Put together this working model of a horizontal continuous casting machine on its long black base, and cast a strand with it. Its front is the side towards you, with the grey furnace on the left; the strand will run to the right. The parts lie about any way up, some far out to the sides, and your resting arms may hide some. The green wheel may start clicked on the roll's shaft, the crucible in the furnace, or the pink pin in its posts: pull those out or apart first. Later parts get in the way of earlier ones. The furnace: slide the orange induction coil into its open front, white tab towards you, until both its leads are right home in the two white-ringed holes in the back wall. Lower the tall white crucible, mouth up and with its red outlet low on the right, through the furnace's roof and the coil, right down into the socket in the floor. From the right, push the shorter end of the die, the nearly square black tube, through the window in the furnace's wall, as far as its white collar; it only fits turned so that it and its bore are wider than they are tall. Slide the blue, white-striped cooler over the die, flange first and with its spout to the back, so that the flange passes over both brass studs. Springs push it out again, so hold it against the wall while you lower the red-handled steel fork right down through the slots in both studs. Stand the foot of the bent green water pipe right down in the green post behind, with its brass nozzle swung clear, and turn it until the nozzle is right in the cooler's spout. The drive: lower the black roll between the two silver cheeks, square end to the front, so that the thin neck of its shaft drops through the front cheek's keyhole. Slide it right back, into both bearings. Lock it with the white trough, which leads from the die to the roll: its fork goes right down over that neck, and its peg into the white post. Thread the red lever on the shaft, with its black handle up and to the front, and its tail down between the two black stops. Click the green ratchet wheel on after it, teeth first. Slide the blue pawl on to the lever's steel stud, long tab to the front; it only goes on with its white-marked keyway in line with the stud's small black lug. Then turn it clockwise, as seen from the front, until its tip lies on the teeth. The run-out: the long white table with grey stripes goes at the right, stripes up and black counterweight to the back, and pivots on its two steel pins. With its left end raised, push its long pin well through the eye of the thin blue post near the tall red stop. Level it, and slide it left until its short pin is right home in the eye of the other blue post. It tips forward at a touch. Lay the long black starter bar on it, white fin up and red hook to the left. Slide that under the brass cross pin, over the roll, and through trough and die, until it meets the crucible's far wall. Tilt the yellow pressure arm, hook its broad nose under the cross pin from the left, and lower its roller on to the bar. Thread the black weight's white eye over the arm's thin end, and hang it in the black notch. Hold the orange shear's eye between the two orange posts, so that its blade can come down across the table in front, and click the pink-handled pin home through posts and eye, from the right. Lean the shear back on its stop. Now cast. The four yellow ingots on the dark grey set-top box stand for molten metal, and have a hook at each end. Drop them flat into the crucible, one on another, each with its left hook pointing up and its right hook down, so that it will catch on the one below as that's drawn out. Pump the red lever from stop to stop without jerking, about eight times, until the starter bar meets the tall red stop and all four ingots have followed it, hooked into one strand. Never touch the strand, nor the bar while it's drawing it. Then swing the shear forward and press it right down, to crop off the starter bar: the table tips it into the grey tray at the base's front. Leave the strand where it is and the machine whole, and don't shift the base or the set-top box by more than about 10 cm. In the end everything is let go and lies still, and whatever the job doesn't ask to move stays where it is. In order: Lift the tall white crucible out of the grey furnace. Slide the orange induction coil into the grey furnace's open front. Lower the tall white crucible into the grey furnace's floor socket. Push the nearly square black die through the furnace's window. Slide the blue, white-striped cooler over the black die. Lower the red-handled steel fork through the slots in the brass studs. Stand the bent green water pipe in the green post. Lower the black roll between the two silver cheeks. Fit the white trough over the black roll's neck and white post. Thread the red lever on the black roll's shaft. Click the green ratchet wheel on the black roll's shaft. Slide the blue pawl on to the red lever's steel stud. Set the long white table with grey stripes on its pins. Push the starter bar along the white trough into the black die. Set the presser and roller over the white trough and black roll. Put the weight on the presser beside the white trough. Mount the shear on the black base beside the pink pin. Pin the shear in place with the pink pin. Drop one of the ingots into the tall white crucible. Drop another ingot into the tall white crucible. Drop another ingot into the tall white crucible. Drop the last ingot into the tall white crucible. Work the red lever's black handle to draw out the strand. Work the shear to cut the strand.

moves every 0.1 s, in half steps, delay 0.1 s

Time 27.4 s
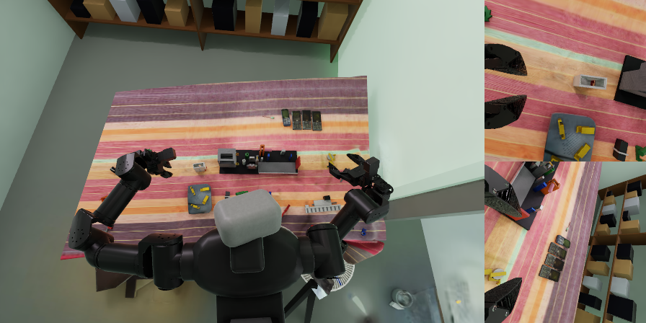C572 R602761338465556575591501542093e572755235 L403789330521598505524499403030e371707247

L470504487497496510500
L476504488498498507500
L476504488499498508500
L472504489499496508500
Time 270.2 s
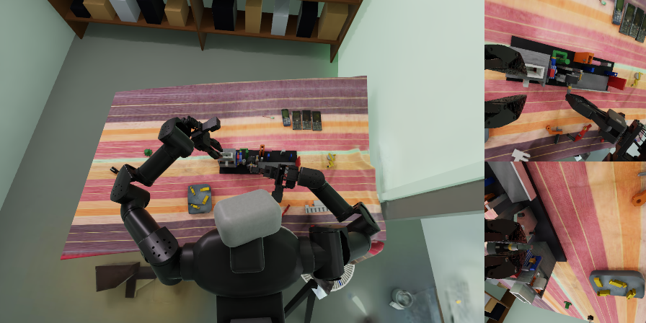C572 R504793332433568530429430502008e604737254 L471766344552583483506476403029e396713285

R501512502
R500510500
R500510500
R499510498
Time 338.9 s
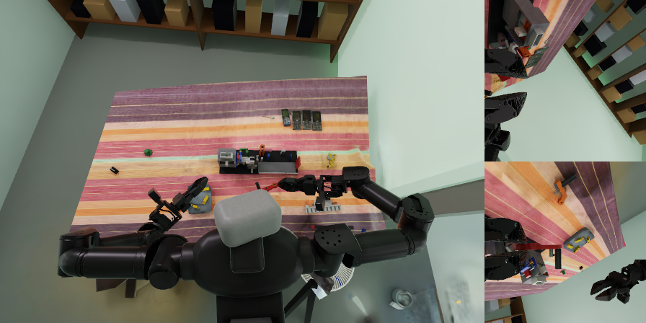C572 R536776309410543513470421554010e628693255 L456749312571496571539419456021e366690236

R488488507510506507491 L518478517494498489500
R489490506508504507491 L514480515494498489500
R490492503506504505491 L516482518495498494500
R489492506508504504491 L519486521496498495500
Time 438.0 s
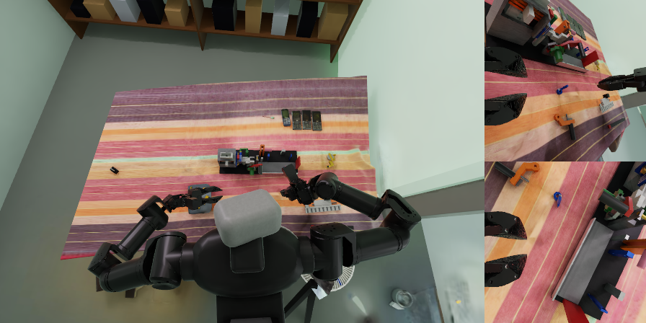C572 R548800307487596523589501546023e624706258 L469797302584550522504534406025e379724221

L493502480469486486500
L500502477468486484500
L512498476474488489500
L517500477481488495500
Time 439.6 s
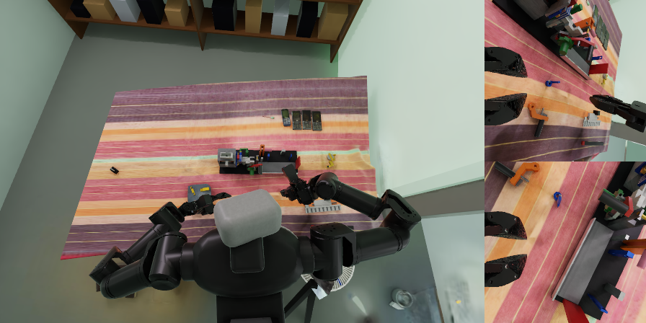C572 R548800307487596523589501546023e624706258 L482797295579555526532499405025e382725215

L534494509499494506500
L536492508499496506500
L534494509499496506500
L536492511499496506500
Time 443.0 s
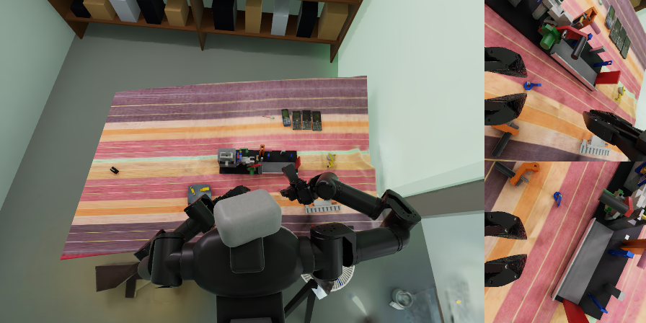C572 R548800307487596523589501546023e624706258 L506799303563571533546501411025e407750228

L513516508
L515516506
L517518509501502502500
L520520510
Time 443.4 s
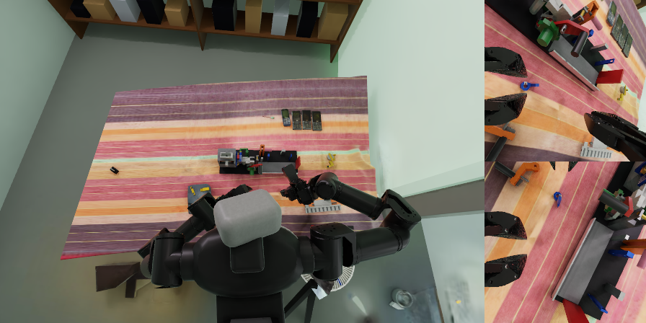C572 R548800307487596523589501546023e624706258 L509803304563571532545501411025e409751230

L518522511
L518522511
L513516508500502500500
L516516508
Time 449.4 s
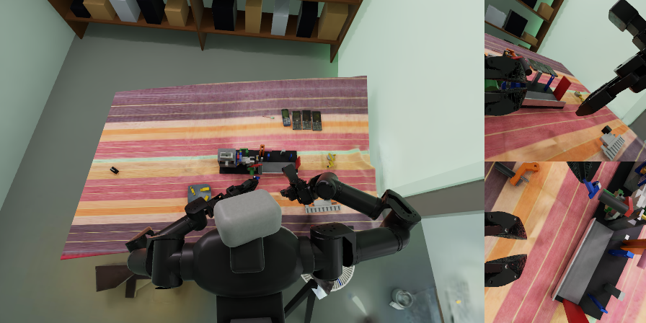C572 R548800307487596523589501546023e624706258 L514792317581523554514582445007e398744234

L497506500534490502494
L496508501535490503494
L497508500535490503494
L497506502534490502494
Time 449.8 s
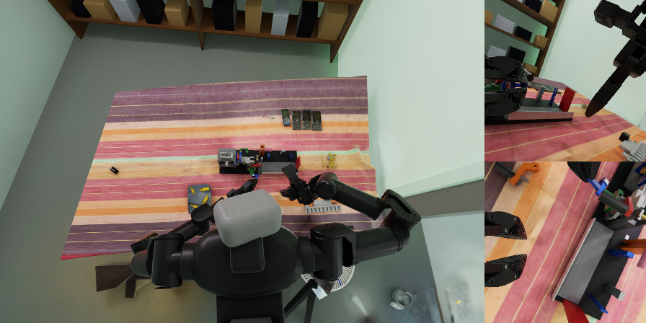C572 R548800307487596523589501546023e624706258 L513791318576508565516594470007e402747232

L498508504532490503494
L498508507535490503494
L504508505521494501494
L505512506506498501494
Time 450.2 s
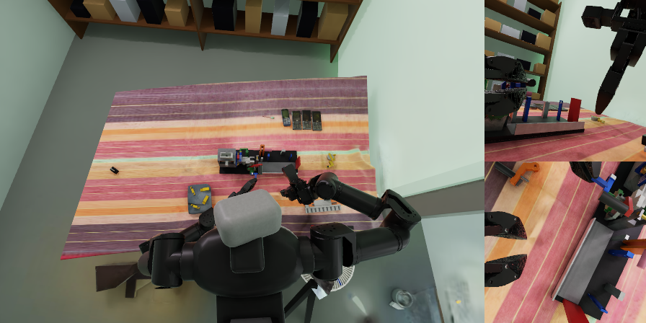C572 R548800307487596523589501546023e624706258 L513792319571492570516599495007e408750231

L504504509503498500494
L504504509504498502494
L506502508
L505504506504500499494
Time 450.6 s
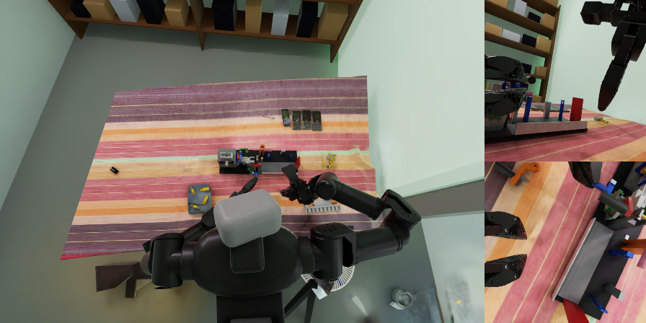C572 R548800307487596523589501546023e624706258 L514792321570491571515599498007e410751232

L505504506
L506506508503500500494
L506504508506500501494
L506504508
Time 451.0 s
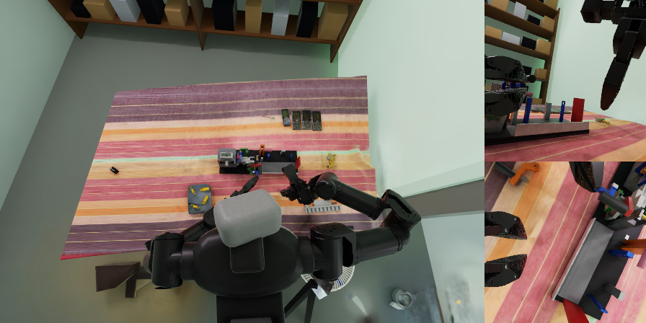C572 R548800307487596523589501546023e624706258 L515793323570488571516599501007e412752233

L503504508503498500494
L504502505e510504497
hold
hold
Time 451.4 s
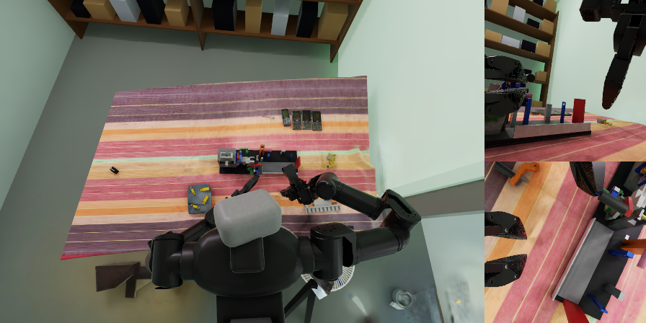C572 R548800307487596523589501546023e624706258 L516793324569487571516599503007e414753234

L497504500
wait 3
L497502500498506501494
L496502501498512501494
L496498511500508500494
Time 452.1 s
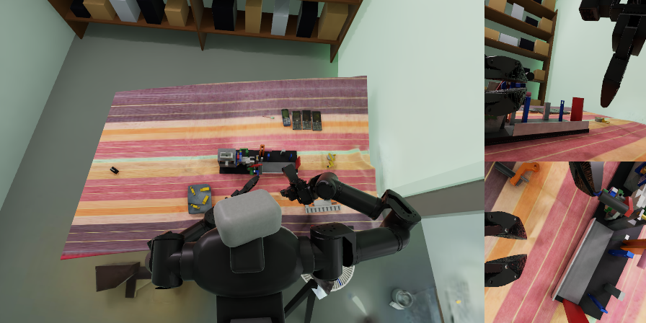C572 R548800307487596523589501546023e624706258 L515794323571488569515599502007e414753234

L498498514
L500498507
L502496506497498500494
L502496509493498498494
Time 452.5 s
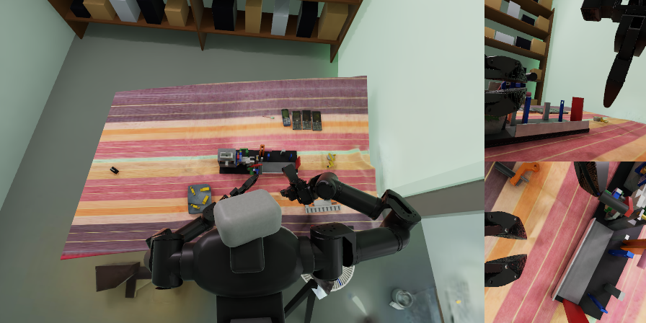C572 R548800307487596523589501546023e624706258 L515794325573488568515599501007e413752236

L499494508495498496494
L499494508494498499494
L499494508494498499494
L498494507
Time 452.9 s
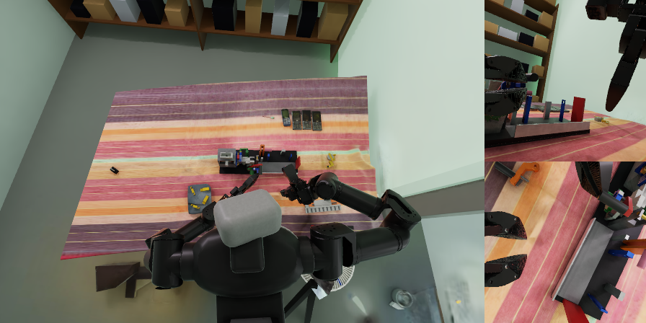C572 R548800307487596523589501546023e624706258 L515793326572491569516599497007e412752236

L499496508
L500496510
L500496510
L500498510
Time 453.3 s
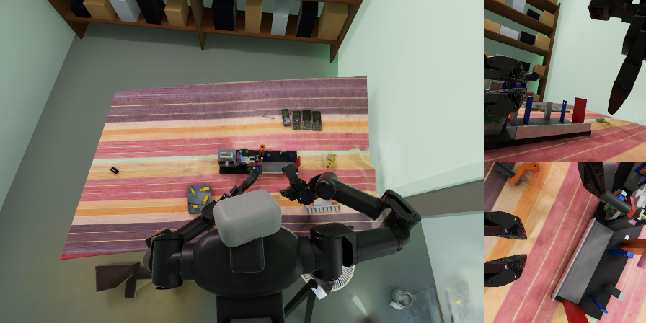C572 R548800307487596523589501546023e624706258 L515793327572491569516599496007e412752236

L501498512
L501498512
L500498507
L501498504
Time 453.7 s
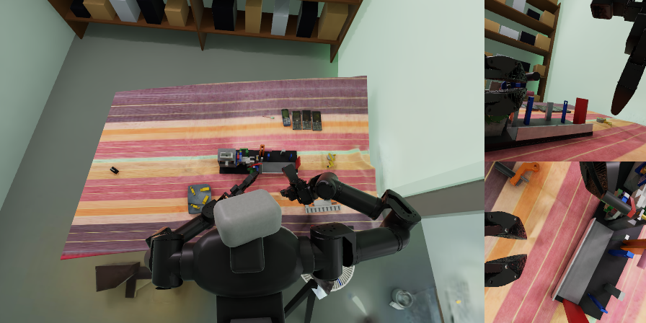C572 R548800307487596523589501546023e624706258 L515793329572491569516599496007e413752237

L500498503
L500498503
L500498503
L500498503
L500496503
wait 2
L501500502500500513494
L501502502499500528494
L500502500501500534494
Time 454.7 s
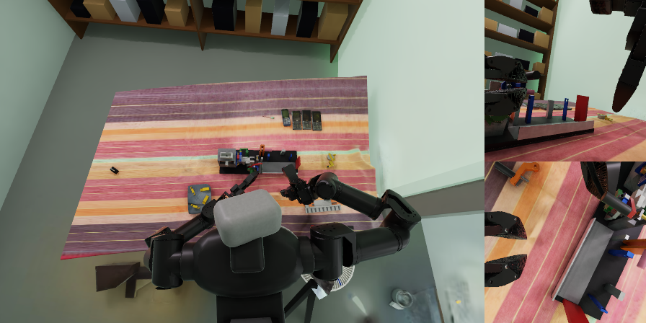C572 R548800307487596523589501546023e624706258 L515793329572496569509599496007e412752237

L500502497504500535494
L500504497504502535494
L499504496504502532494
L498504497505502534494
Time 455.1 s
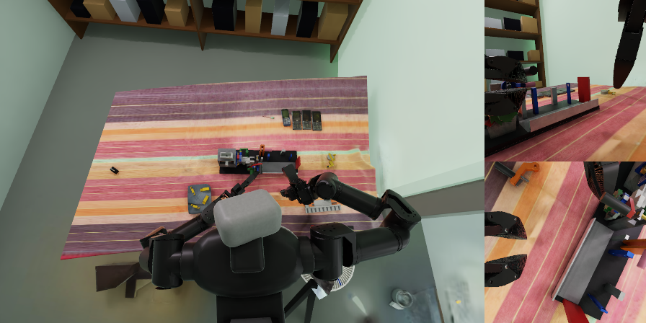C572 R548800307487596523589501546023e624706258 L515795329571514569484599497007e407750237

L499504496503502533494
L499502498501502534494
L500502500501502534494
L499502498501502534494
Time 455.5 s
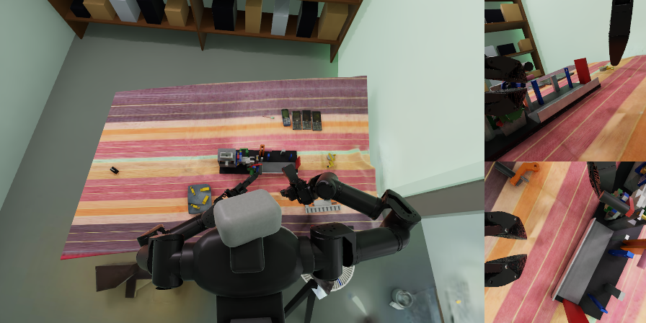C572 R548800307487596523589501546023e624706258 L515796329567530568459591499007e405749238

L499502498503502533494
L499502498503502533494
L500504497501502534494
L500502497501502534494
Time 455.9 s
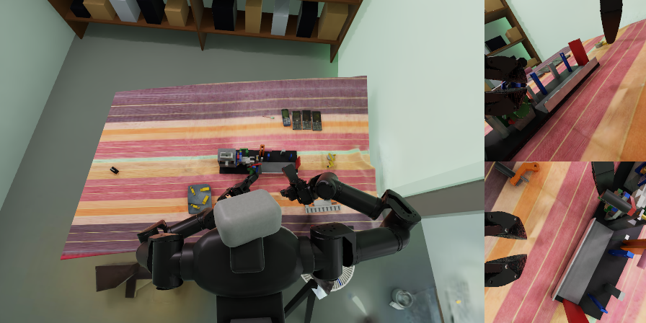C572 R548800307487596523589501546023e624706258 L514797329557546568437578500007e405748242

L500502497501502534494
L502500499502502519494
L504498499
hold
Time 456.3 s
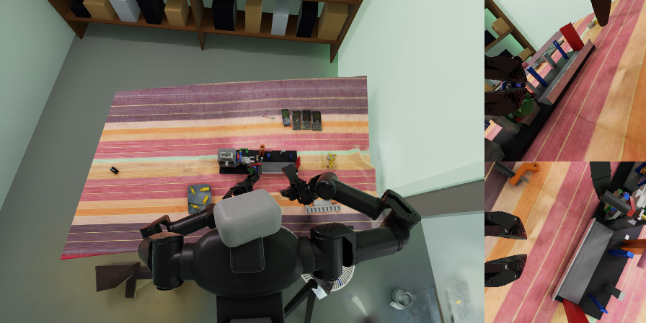C572 R548800307487596523589501546023e624706258 L514798329549555568424566501007e406748246

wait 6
L500500500500500500514
L500500500500500500506
hold
hold
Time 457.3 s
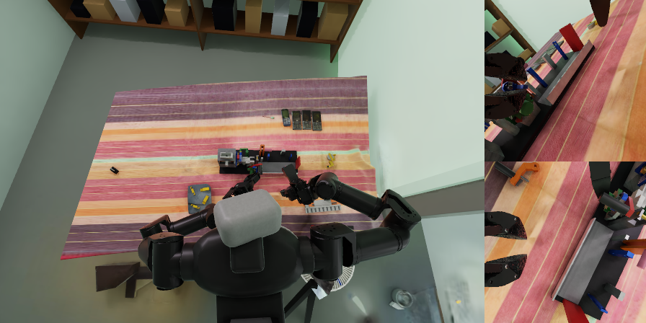C572 R548800307487596523589501546023e624706258 L514798329549554568424565502013e406748246

hold
hold
R510500497502502499524 L496498495
R522498493503506500524 L494494492
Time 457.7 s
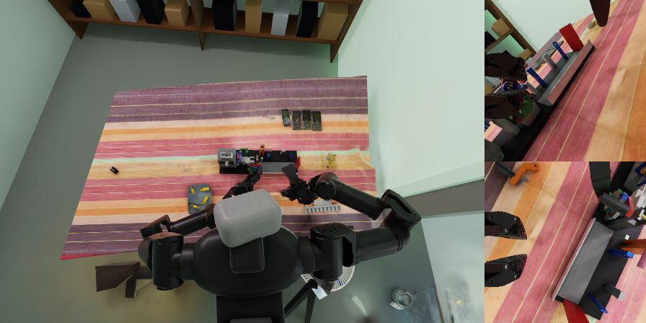C572 R549800307487596524589501546025e624705258 L514798329549555568424565502013e406748246

R529498488503506500518 L492492489
R530500487503504500507 L493492488
R529500488503504500500 L493494488
R529500488503504500500 L493494488
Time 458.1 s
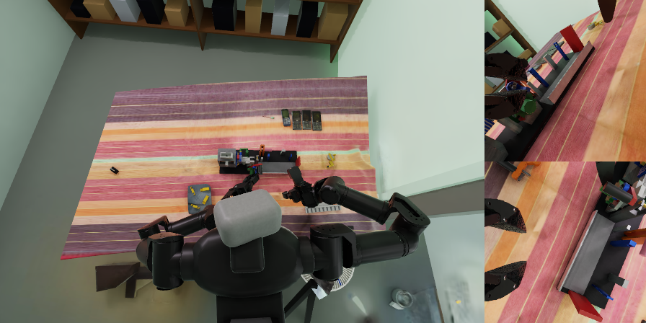C572 R554799305487596527591500542046e627699254 L513796327549555568424565502013e404747245

R526500485503504500500 L490492487
R529500485502506499500 L489488483
R528502484502506499500 L488488481
R529500485503504500500 L488488481
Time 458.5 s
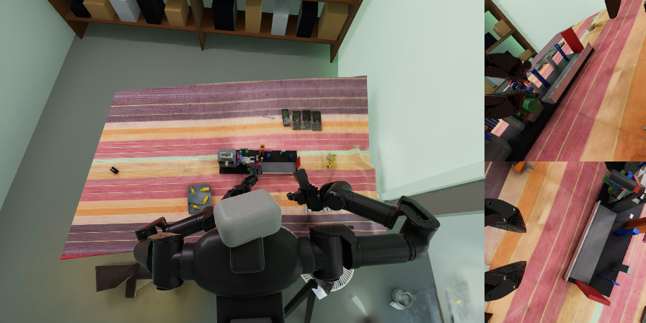C572 R559799304488595530592499539046e629692251 L511794325549554568424565502013e402746243

R529502483501504502500 L489488483
R532502486503506500500 L489488483
R529500485 L488488481
R518502487 L493494488
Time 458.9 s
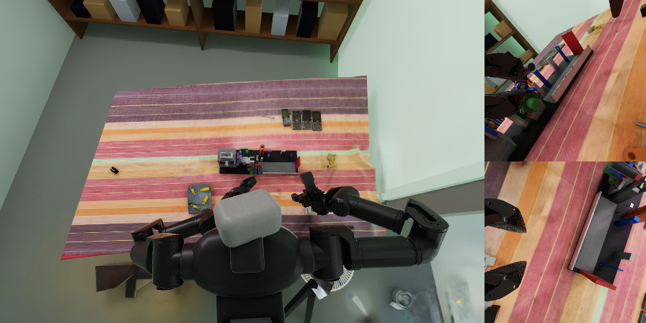C572 R565799302488594533594499535046e630684248 L509792321549554568424565502013e399745242

R518500491500504500500 L498498494
R523500490503506500500
R531500484503506500500
R528502481
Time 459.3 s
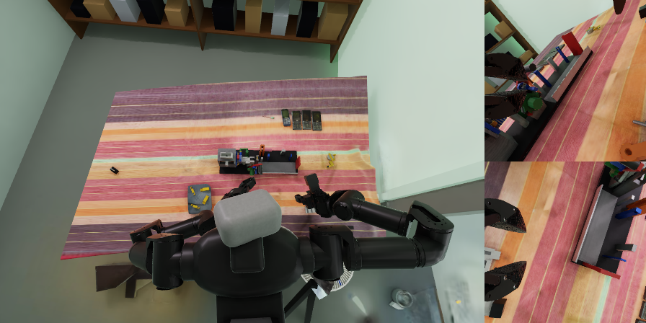C572 R569799301489593535595499532046e630679246 L508791320549555568424565502013e398744241

R531502484502504499500
R529500488503506500500
R528500484501506502500
R519502488
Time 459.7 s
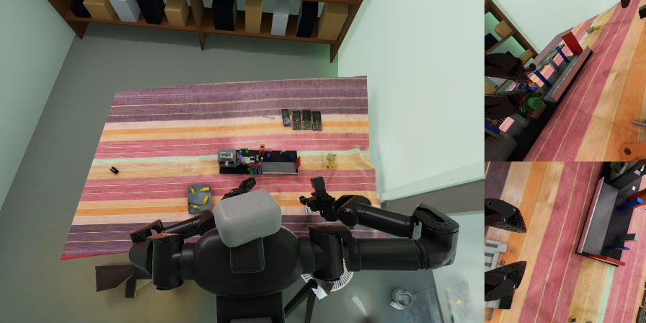C572 R575799299490592537596499529046e630673245 L508791320549555568424565502013e398744241

R520502490502502499500
R526500491503504500500
R532502486503506500500
R532502486502506499500
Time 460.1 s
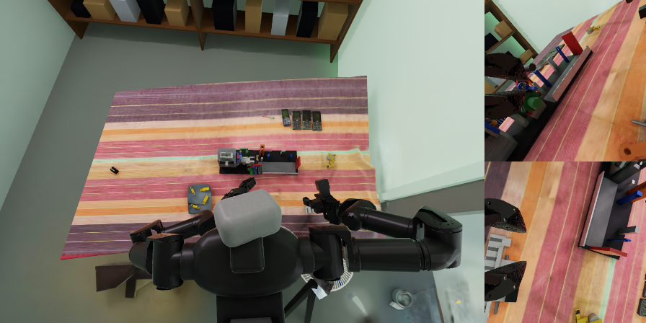C572 R579798297490591539596499527046e630669244 L508791320549555568424565502013e398744241

R532502483502506499500
R532500489503506500500
R532502486
R523500490500502500500e496484505
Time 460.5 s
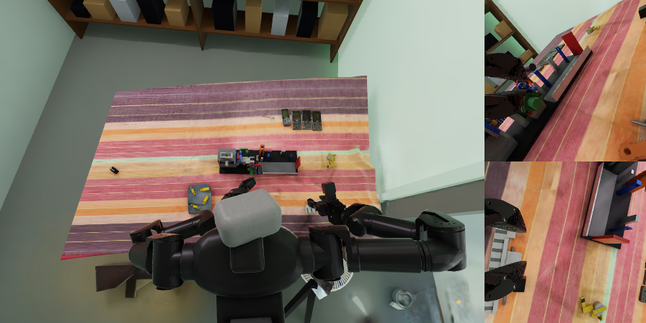C572 R585798295491591541597499523046e629666243 L508791320549555568424565502013e398744241

R521500491502504499500
R524500489503504500500
R530502487503506500500
R535502486502506499500
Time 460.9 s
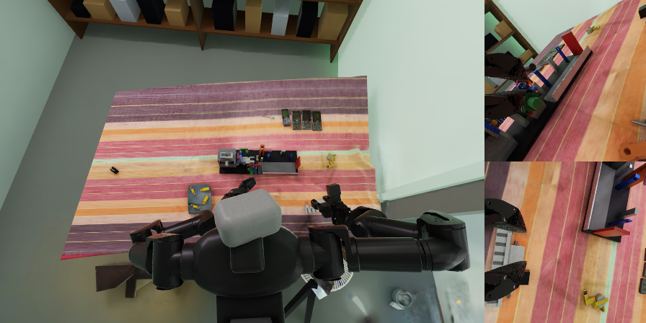C572 R589798294492590544598499520046e628663243 L508791320549555568424565502013e398744241

R532500486503506500500
R532500489
R529502485502504499500
R521500491
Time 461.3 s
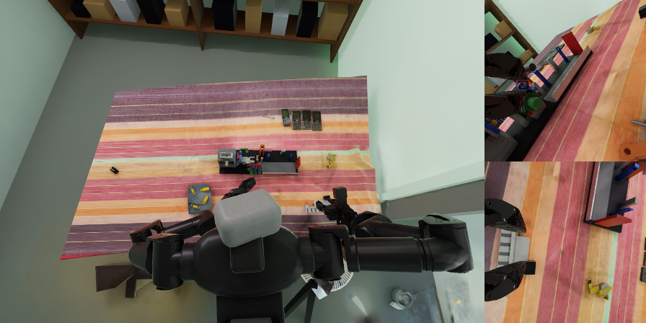C572 R595798292493589546599499517046e628661242 L508791320549555568424565502013e398744241

R520502490500504500500
R520500493501504502500
R521500491503504500500
R520500490
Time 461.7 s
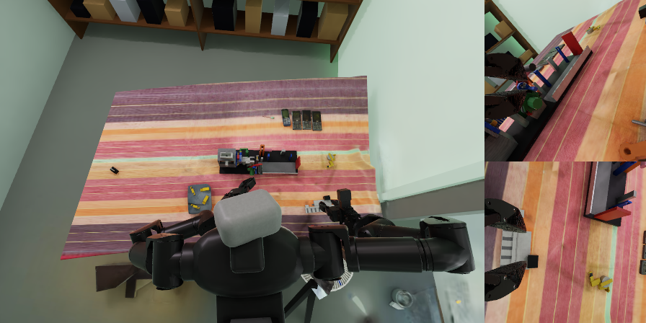C572 R598798291494588547599499514046e628660242 L508791320549555568424565502013e398744241

R518500491500504500500
R516500495
R514500495
R514500495502502499500
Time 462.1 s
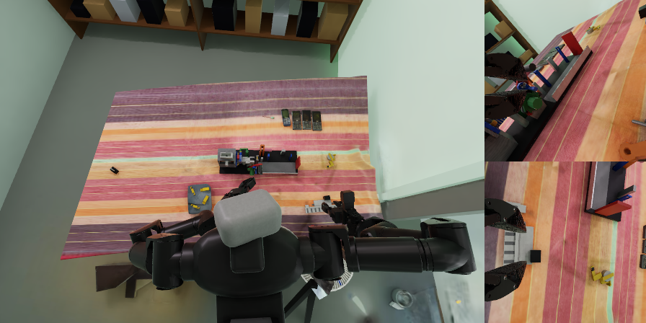C572 R601798290495588548599499512046e628660241 L508791320549555568424565502013e398744241

R514500495
R511502494
R509500496500502500500
R510500497
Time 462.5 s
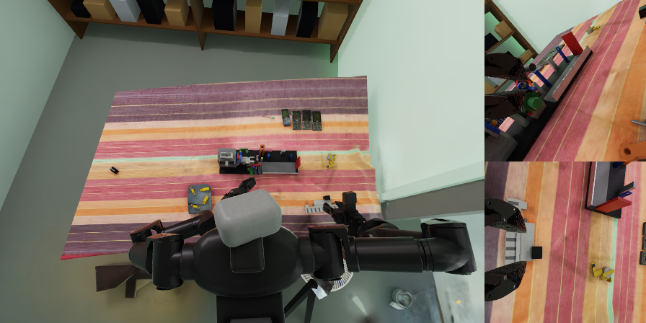C572 R603798289495587549599499511046e628660241 L508791320549555568424565502013e398744241

R512500496501502502500
R512498496
R512500493502502499500
R512500496
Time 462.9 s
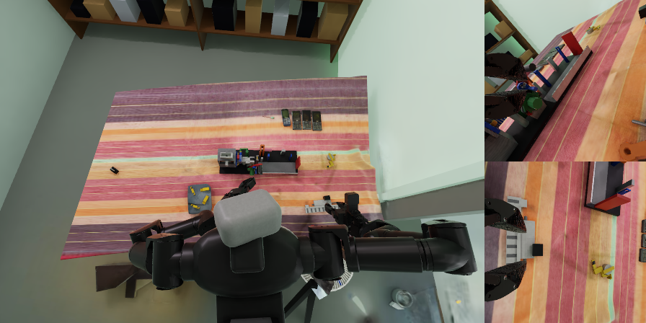C572 R605798289495587550599500510046e628659241 L508791320549555568424565502013e398744241

R512502493
R509500496500502500500
R505500496
hold
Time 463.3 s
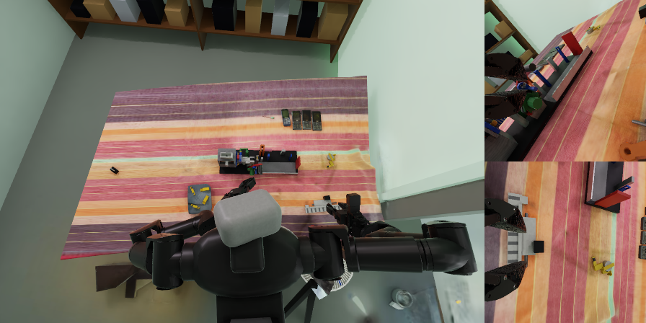C572 R607798288496586550600499509046e628660241 L508791320549555568424565502013e398744241

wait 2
R502510506
R503520510501502502500
R499526516
R499526518
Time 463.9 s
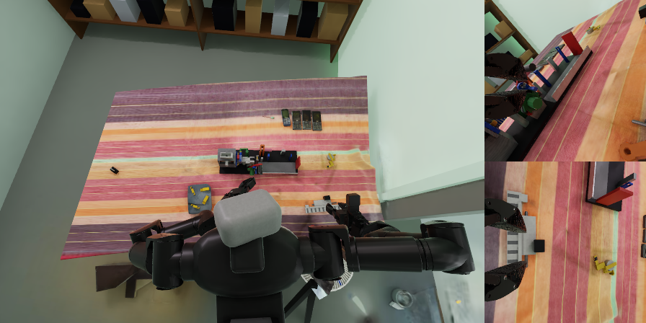C572 R607801289496586550600500508046e628662241 L508791320549555568424565502013e398744241

R497524520501500502500
R499516516
R499516516
R498520517501500502500
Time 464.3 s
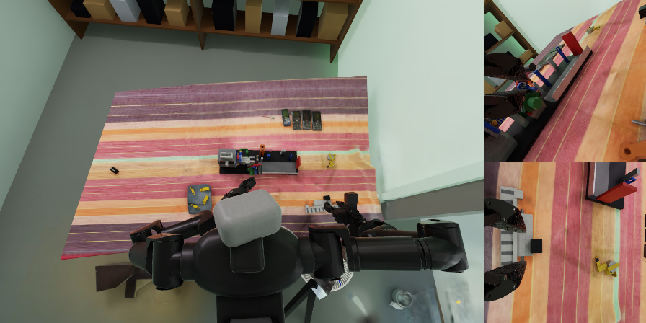C572 R607805291496586550600501508046e630668241 L508791320549555568424565502013e398744241

R497524520
R499524518502500503500
R497524520
R499518516
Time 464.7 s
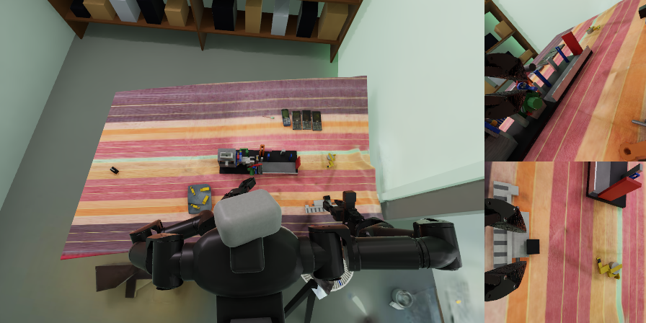C572 R607810294494586551600502508046e630673242 L508791320549555568424565502013e398744241

R498518517
R499520518
R499522521
R499514516
